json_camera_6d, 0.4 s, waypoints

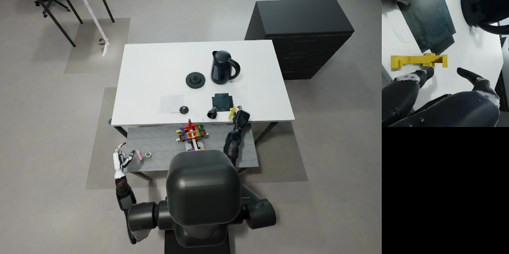R 296 -109 1137, 2 -50 87, 33 -81 -48, 32, tips -1 97 168, -3 151 182, -10 98 117, -31 99 119, -48 100 120. L -344 116 972, 69 -68 26, -67 -73 -12, 52, tips -7 103 160, -6 177 167, 8 110 110, 33 113 109, 41 114 111. Camera 1092, -2 -40 -92
{"right": {"position": [0.296, -0.109, 1.137], "rotation": [-0.944, -0.295, -0.150, 0.330, -0.814, -0.478], "gripper": 0.032, "thumb": [-0.001, 0.097, 0.168], "index": [-0.003, 0.151, 0.182], "middle": [-0.010, 0.098, 0.117], "ring": [-0.031, 0.099, 0.119], "little": [-0.048, 0.100, 0.120]}, "left": {"position": [-0.344, 0.116, 0.972], "rotation": [-0.275, 0.092, 0.957, -0.673, -0.730, -0.123], "gripper": 0.052, "thumb": [-0.007, 0.103, 0.160], "index": [-0.006, 0.177, 0.167], "middle": [0.008, 0.110, 0.110], "ring": [0.033, 0.113, 0.109], "little": [0.041, 0.114, 0.111]}}

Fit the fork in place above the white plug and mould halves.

{"right": {"position": [0.292, -0.117, 1.142], "rotation": [-0.946, -0.293, -0.136, 0.321, -0.811, -0.489], "gripper": 0.030, "thumb": [-0.001, 0.097, 0.168], "index": [-0.003, 0.151, 0.182], "middle": [-0.010, 0.098, 0.117], "ring": [-0.031, 0.099, 0.119], "little": [-0.048, 0.100, 0.120]}, "left": {"position": [-0.343, 0.116, 0.972], "rotation": [-0.273, 0.091, 0.958, -0.674, -0.729, -0.123], "gripper": 0.050, "thumb": [-0.007, 0.102, 0.160], "index": [-0.006, 0.178, 0.167], "middle": [0.008, 0.110, 0.110], "ring": [0.033, 0.113, 0.109], "little": [0.041, 0.114, 0.111]}}
